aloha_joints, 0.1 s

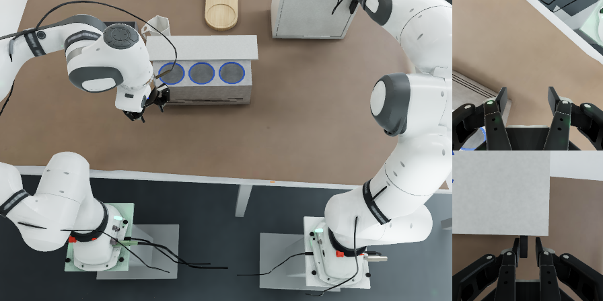R joints -4 17 0 -93 2 129 -8, 731 -425 223, 33 3 -94, 8 -100 0, 26. L joints 81 61 -132 -148 41 96 72, 286 214 172, 0 0 -100, -59 81 0, 60. Camera -187 -27 1094, 37 1 -93, 6 -100 1
[1.417, 1.061, -2.305, -2.583, 0.722, 1.677, 1.249, 0.69, -0.063, 0.296, 0.007, -1.625, 0.041, 2.260, -0.137, 0.29]

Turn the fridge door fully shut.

[1.417, 1.061, -2.305, -2.583, 0.722, 1.677, 1.249, 0.69, -0.057, 0.287, 0.008, -1.629, 0.029, 2.265, -0.125, 0.29]
